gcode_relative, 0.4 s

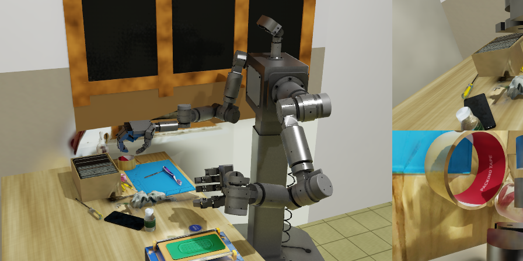R 623 -151 95, 24 9 -97, -94 27 -20, 34, tips -60 -68 135, -66 -110 132, -43 -127 131, -6 -90 64. L 377 433 175, 95 2 -32, 2 -100 0, 128, tips -62 47 147, -94 190 126, -73 217 120, -11 105 32. Camera 530 1773 889, -10 -93 -34, -99 11 0

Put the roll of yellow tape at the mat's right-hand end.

T1 G91 G1 X-13.9 Y-5.3 Z-16.8 A-0.6 B-1.4 C3.0 S37.6
T2 G91 G1 X0.0 Y0.0 Z0.0 A0.0 B0.0 C0.0 S128.4
